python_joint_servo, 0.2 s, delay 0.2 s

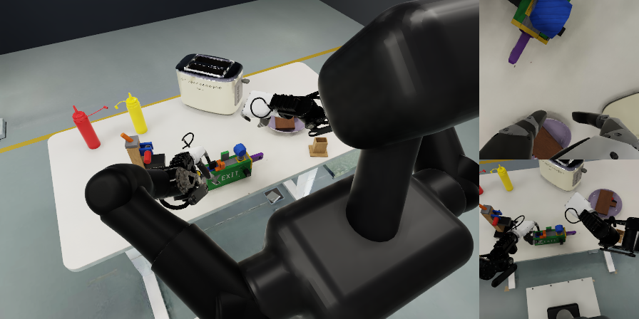R joints 97 -30 -15 93 -93 13 -32, 511 -110 158, 29 -2 -96, 82 53 23, 27, tips -21 117 185, -22 166 203, -34 117 152, -55 123 145, -76 129 139. L joints -98 26 41 -91 39 21 9, 460 72 80, -16 -55 -82, 97 -25 -3, 48, tips 20 124 171, 22 205 183, 30 145 130, 52 150 125, 74 154 119. Camera -105 274 811, 58 -31 -75, -47 -88 0
right.servo_j([1.686, -0.517, -0.257, 1.615, -1.618, 0.223, -0.560])
right.gripper.move(0.027)
right.move_thumb(-0.021, 0.117, 0.185)
right.move_index(-0.022, 0.166, 0.203)
right.move_middle(-0.034, 0.117, 0.152)
right.move_ring(-0.055, 0.123, 0.145)
right.move_little(-0.076, 0.129, 0.139)
left.servo_j([-1.708, 0.452, 0.708, -1.582, 0.673, 0.370, 0.156])
left.gripper.move(0.048)
left.move_thumb(0.020, 0.124, 0.171)
left.move_index(0.022, 0.205, 0.183)
left.move_middle(0.030, 0.145, 0.130)
left.move_ring(0.052, 0.150, 0.125)
left.move_little(0.074, 0.154, 0.119)

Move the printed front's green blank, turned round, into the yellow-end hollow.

right.servo_j([1.575, -0.395, -0.149, 1.334, -1.295, 0.291, -0.535])
right.gripper.move(0.035)
right.move_thumb(-0.021, 0.117, 0.184)
right.move_index(-0.022, 0.165, 0.203)
left.servo_j([-1.729, 0.207, 0.614, -1.503, 0.532, 0.472, 0.468])
left.gripper.move(0.000)
left.move_thumb(0.020, 0.123, 0.171)
left.move_index(0.022, 0.204, 0.183)
